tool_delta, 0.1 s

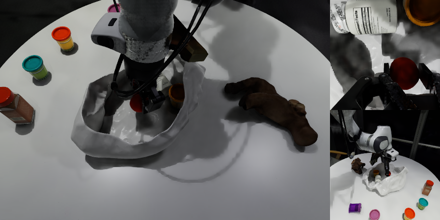R -54 502 281, -11 99 -10, 50 -3 -87, 45. Camera 563, 0 89 46, 100 0 0

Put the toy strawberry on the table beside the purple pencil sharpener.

R494491442504501499460
